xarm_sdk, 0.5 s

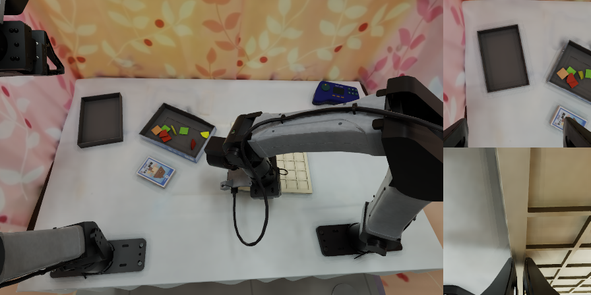R 135 -110 26, -6 -43 -90, 99 -11 -1, 8. L 282 346 305, 49 -3 -87, -2 -100 2, 70. Camera -52 59 595, 48 -7 -87, -7 -100 4
right.set_servo_cartesian([135.1, -110.3, 26.1, -179.6, 25.8, 83.6])
right.set_gripper_position(70)
left.set_servo_cartesian([282.1, 345.9, 304.9, 178.7, -29.3, -0.5])
left.set_gripper_position(607)

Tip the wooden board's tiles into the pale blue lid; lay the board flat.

right.set_servo_cartesian([137.2, -105.8, 14.8, -180.1, 25.0, 83.4])
right.set_gripper_position(189)
left.set_servo_cartesian([282.1, 345.9, 304.9, 178.8, -29.3, -0.7])
left.set_gripper_position(614)
